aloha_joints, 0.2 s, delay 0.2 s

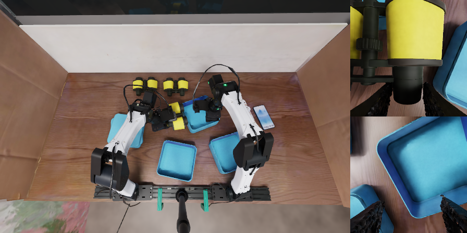R joints 13 118 108 -78 -10 -76, 384 -134 143, -2 16 -99, 100 -2 -3, 65. L joints -16 102 77 -55 28 59, 336 84 124, 6 -48 -88, -98 -21 5, 34. Camera 65 28 898, 38 1 -93, 0 -100 -1
[-0.274, 1.776, 1.352, -0.954, 0.491, 1.030, 0.36, 0.228, 2.057, 1.879, -1.366, -0.179, -1.325, 0.70]

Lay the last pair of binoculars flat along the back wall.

[-0.137, 1.830, 1.455, -0.939, 0.373, 0.889, 0.00, 0.197, 1.962, 1.783, -1.297, -0.208, -1.238, 0.70]
